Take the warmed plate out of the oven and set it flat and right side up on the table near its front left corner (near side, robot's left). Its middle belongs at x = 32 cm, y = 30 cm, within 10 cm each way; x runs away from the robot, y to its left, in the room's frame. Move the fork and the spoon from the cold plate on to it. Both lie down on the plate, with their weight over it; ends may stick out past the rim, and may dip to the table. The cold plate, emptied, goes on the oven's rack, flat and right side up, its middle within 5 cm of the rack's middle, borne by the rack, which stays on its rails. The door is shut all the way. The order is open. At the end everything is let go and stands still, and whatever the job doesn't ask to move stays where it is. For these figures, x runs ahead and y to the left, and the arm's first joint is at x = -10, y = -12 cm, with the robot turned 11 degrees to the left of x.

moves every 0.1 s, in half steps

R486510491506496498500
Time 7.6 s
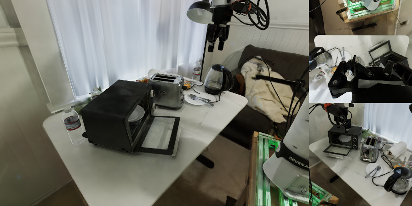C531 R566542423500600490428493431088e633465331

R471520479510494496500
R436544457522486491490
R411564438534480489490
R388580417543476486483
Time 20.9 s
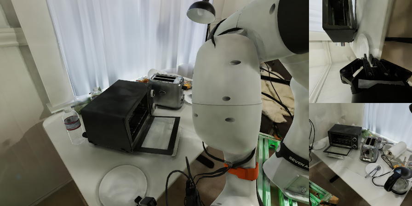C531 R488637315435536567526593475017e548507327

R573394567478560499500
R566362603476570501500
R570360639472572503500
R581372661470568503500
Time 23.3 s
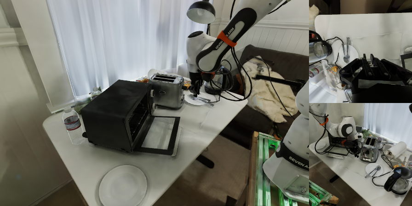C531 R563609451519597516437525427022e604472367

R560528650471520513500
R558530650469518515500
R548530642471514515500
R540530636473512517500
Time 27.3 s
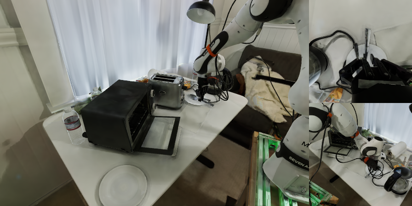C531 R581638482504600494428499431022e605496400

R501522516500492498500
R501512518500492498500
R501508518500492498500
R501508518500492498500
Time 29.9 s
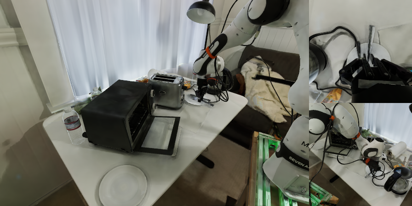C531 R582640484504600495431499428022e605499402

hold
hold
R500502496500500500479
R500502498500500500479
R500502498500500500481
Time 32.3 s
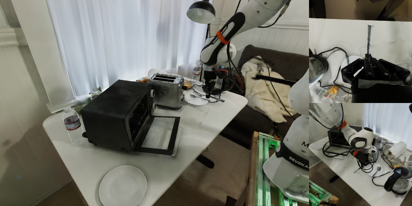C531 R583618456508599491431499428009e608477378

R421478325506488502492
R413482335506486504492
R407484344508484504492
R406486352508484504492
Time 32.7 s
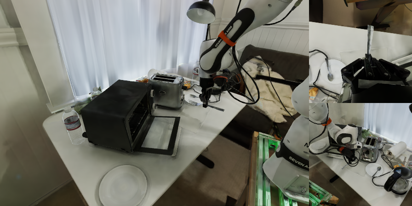C531 R570618429510599491439499421008e606470364

R404486356508484504492
R400486358508484506492
R398486360508484506492
R396486360506484506492
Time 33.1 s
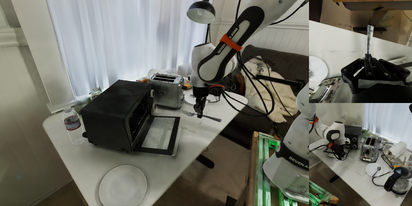C531 R557618405512599492449500414008e605467354

R394486360506484506492
R392488360506484508492
R388488362506486508492
R384490363504488508492
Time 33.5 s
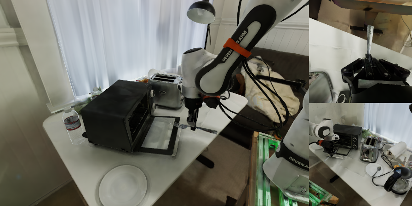C531 R543619382514599495459501409008e602466347

R376492365504490508492
R368494365502492510492
R355496370500496510492
R343502372498500510492
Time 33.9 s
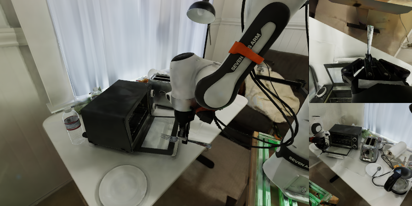C531 R529618361512599499465503407008e599467344

R333508379496504508492
R327514379496508506492
R321518383494512504492
R319520383494516502492
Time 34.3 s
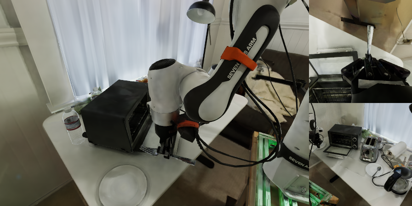C531 R509618343508600499464502407009e588471348

R317522385494518502492
R317524389496520502492
R332546405496518502492
R346568418498518500492
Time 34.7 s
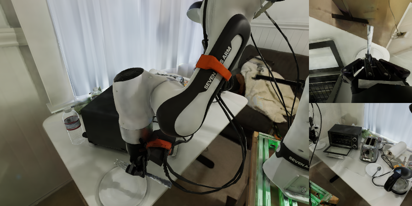C531 R488620325506600497458500409009e573480350

R384596447498514498492
R413614470500512498492
R439602488500508498492
R452582498500508500492
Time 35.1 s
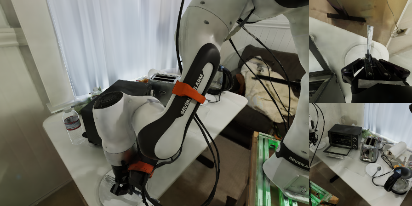C531 R480633320508600496455500411008e561491351

R456556502500506504492
R460538502500506506492
R462522502500506506514
R464514499502504506514
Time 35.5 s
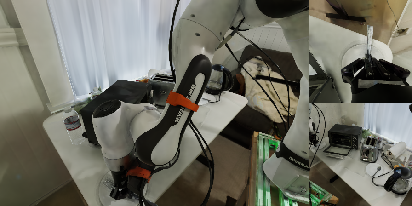C531 R479638320509600496455500411013e557495351

R466510499502504506514
R468510499502504506505
R470512501502506504500
R470512503502506504500
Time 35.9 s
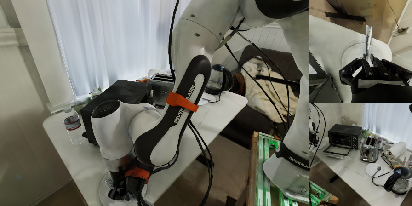C531 R478638320508600496454500411022e557495351

R474512501
R482510499
R490508498
R496504498
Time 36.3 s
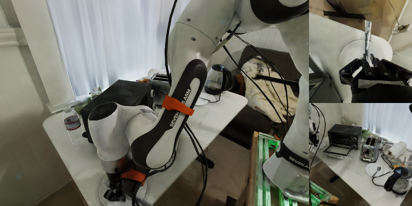C531 R475640320506600497453500412022e555497350

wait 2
R502496500
R502496500
R502496500
R504496500
R504496500
R504496500
R504496500
R504496500
R504496500
R504496500
R504496500
R504496502
R504496500
R504498500
R504498500
R504500500
R504500500
hold
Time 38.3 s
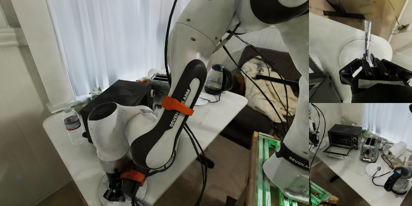C531 R475639320506600497453500412022e555497350

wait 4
R500480500
R500460500
R508416508
R519376517
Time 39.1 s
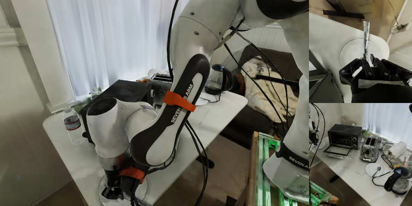C531 R474634320505600497452499412022e558493350

R552368556498500492500
R584374591498498490500
R613410621497498486500
R630440637497500486500
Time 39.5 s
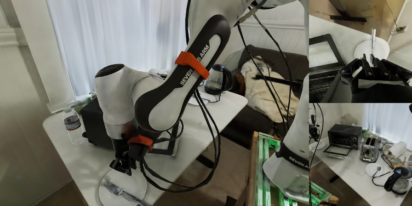C531 R483617332508600497451501413022e571482351

R636460639495500486500
R636468635495500486500
R632468633496498488500
R626466631496498490500
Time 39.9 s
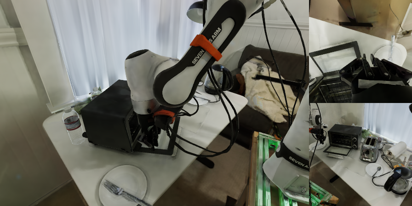C531 R502613354515599495450503413022e584474352

R622466633496500492500
R618466635494500494500
R614470635494500496500
R612472638494500498500
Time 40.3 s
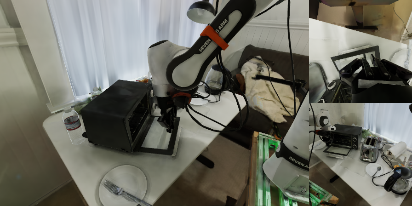C531 R519610376518598494449504414022e594469351

R608476638494502500500
R604478638494502502500
R600482638494502504500
R596484640492502504500
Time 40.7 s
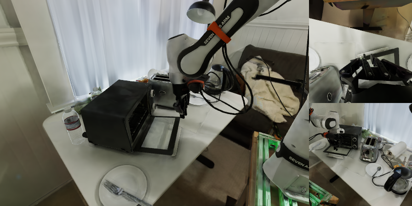C531 R536608398517598493446503416022e601468352

R594486642492502506500
R592488644494502506500
R588488648494502506500
R582488655494502508500
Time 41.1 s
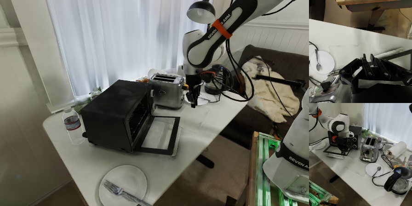C531 R553607419515598491443501418022e605468356

R579490661494502508500
R579498665494502506500
R571508669494502506500
R565516673494500504500
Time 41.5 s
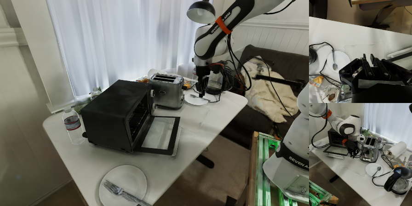C531 R568604441511599491440500420022e606470363

R553526680494500504500
R546532686494500504500
R534542693496498506500
R526550699498498506500
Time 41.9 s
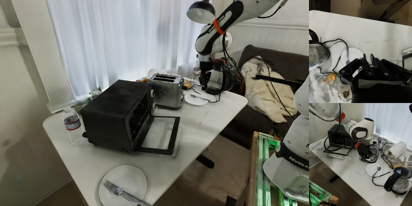C531 R577606466509599493439500421022e605476376

R512556694500498506500
R504562688500496506500
R494558656500496504500
R489552627
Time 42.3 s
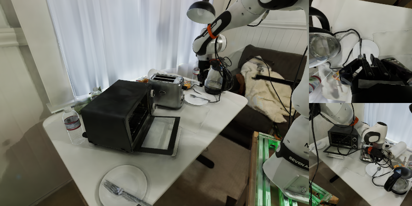C531 R580612489507600496438501421022e603487390

R487540585
R488528553496496502500
R489518532496496502500
R493512520496496502500
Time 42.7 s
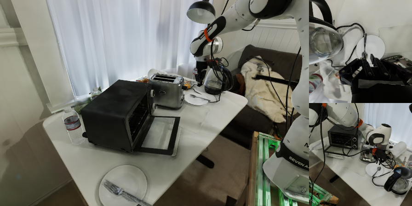C531 R579614496507600497438502421022e601493396

R495512516496496502500
R495512514496496502500
R497512514
R499510514
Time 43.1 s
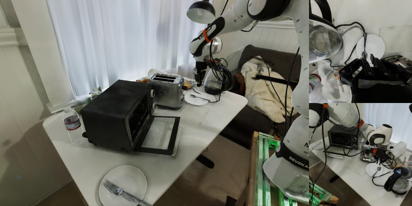C531 R579615496506600495439500420022e601494397

R498504510
R500500506
hold
R500496498
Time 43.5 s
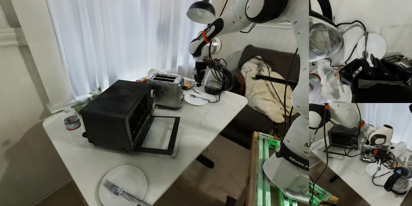C531 R578616498506600495440500420022e601496398

R500496496
R502498496
R502498496
R502498496
R502498496
R502498496
R502498496
R500498496
R500498496
R500498496
R500498496
R500498496
R500498496
R508516490
R513532483
R525568477500502500500
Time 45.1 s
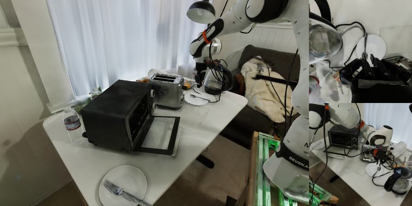C531 R580618496506600494440499420022e601496398

R533598477
R529614485
R522620493
R508600506
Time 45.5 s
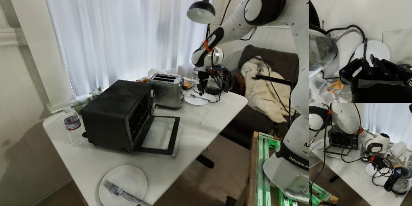C531 R584632491506600493438498421022e601498400

R501576514
R495546520506500502500
R493526522506500502500
R493520522506500502500
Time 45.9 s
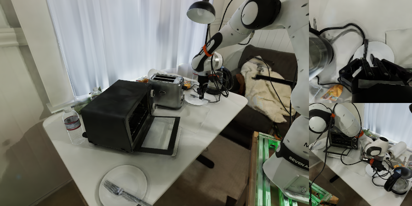C531 R585637490506600493438498421022e601501402

R495520522
R495520522
R495518518
R497512516
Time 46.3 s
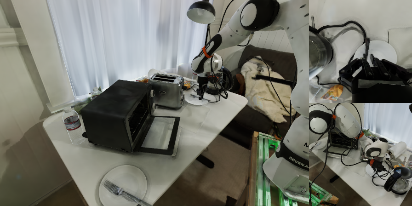C531 R584639491506600495438499421022e601502403

R496504512
R498500508
R500498504
hold
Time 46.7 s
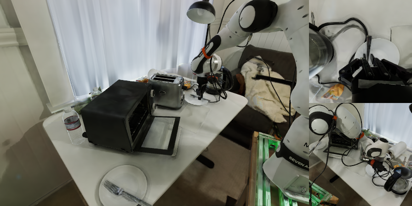C531 R584640493505600496438500421022e601503404

hold
R500498496
R500498496
R500498496
R500498496
R500498496
R500498496
R500498496
R500498496
R502498496
R502498496
R502498496
R502498496
R502498496
R500498496498500500478
R500498496498500500478
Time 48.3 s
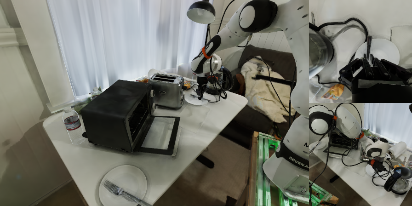C531 R584640493506600495438500421015e600503404

R500498496498500500481
R500498500500500500491
R500498500500500500493
R500498500500500500493
R500498500500500500493
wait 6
R500478500
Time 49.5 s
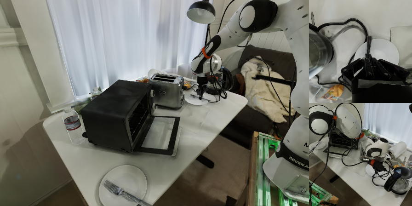C531 R584640493506600495438499421008e601503403

R500460500
R500422488
R499390474
R499388426
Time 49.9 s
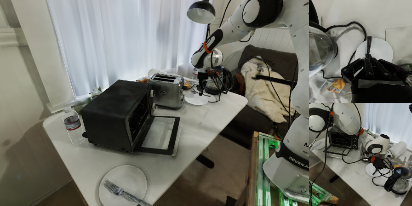C531 R583630493505600495438499421008e601498399

R501396382
R491426338500498498493
R482450313
R466470307502498498493
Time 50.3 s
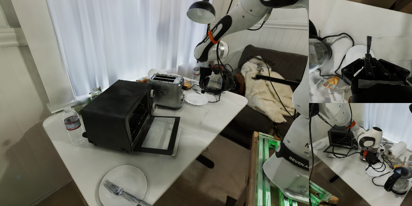C531 R580618473505600492440496420008e603484386

R452482312506496498493
R441488322508496498493
R431490329510496498493
R423492337510494498493
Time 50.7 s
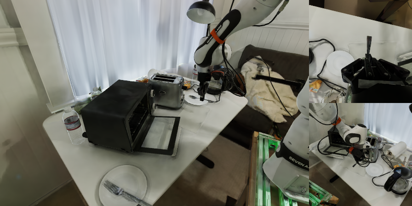C531 R570617446507599490443496418008e603474372

R417492343510494500493
R416492349510494500493
R416494353510496502493
R416494355510496502493
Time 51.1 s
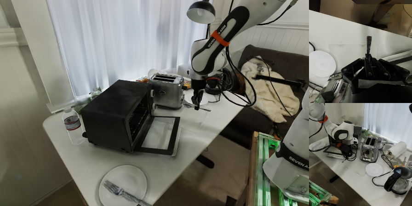C531 R557617422508599490447496415008e602470361

R414494355510496502493
R412494358510496502493
R410494358510496504493
R408494360510496504493
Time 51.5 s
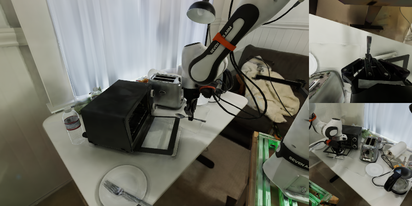C531 R544617398510599492451498413008e601468353

R406496360508496504493
R400498360508496506493
R394500362506498506493
R386502365506500508493
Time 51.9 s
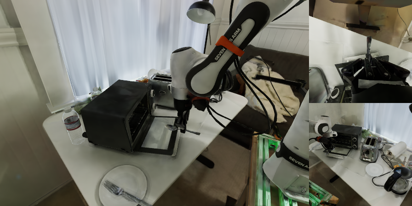C531 R531617376511599494455500411008e599468348

R378506369504502508493
R363510376502502508493
R353518380502502506493
R343524386500504506493
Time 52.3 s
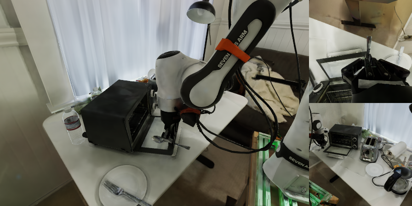C531 R515616356509600496456500410008e593469346

R337530389500506504493
R333534393500506502493
R332536395500506502493
R346558406500506500493
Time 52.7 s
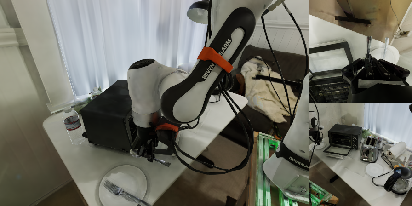C531 R494618339506600496456500410008e579476348

R363578420500506500493
R398602448500506500493
R427616473500506500493
R450602492502506500493
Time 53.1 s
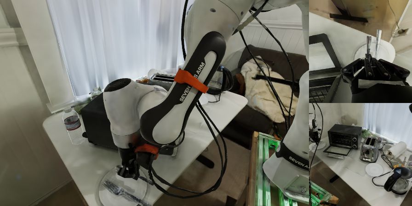C531 R484629330508600496455500411008e566486349

R458580500502506504493
R464556499502506506493
R466538497502504508493
R470524497502504508515
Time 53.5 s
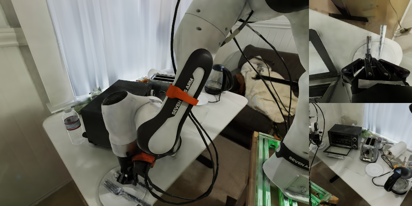C531 R482637330509599496455500411008e560491350

R472518495502504508515
R472514497502504506515
R474514497502504506505
R474514497502504506500
